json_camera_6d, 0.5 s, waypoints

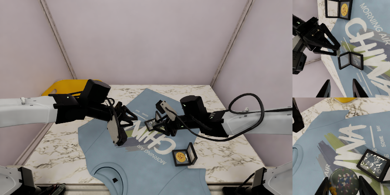R 52 127 540, -82 21 54, 44 -37 82, 43. L -57 98 489, 80 34 49, -57 71 42, 33. Camera 561, 1 -77 -64
{"right": {"position": [0.052, 0.127, 0.540], "rotation": [-0.371, -0.906, -0.204, 0.442, -0.365, 0.819], "gripper": 0.043}, "left": {"position": [-0.057, 0.098, 0.489], "rotation": [0.204, 0.616, -0.760, -0.567, 0.708, 0.422], "gripper": 0.033}}

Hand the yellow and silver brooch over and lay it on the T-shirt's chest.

{"right": {"position": [0.039, 0.107, 0.512], "rotation": [-0.339, -0.842, -0.418, 0.166, -0.492, 0.855], "gripper": 0.039}, "left": {"position": [-0.032, 0.094, 0.493], "rotation": [0.172, 0.630, -0.758, -0.562, 0.694, 0.450], "gripper": 0.032}}
